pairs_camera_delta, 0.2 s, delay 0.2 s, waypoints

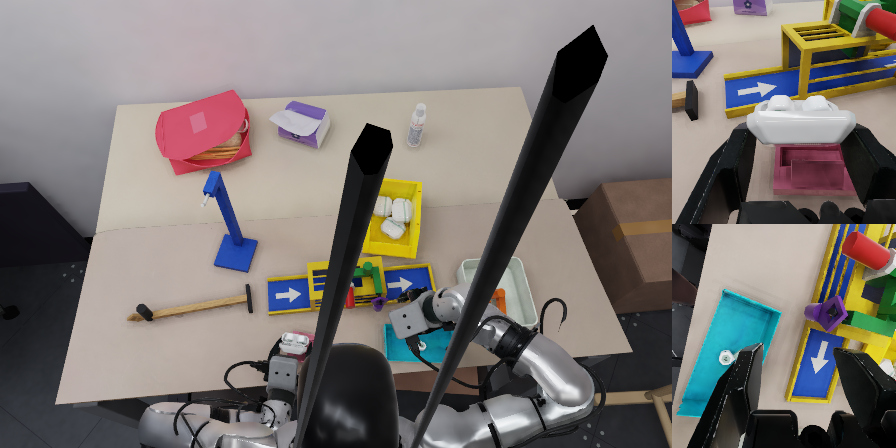R 128 172 910, -39 25 88, -35 -93 11, 47. L -81 237 948, 17 -72 67, 98 16 -8, 53. Camera 1004, 1 -49 -87

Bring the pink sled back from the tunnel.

R: position x=+26 y=-2 z=+6 rotation rx=-0.9 ry=-0.7 rz=+8.2 grip=-1 | L: position x=+12 y=+2 z=+3 rotation rx=+0.8 ry=+1.0 rz=+0.5 grip=-11
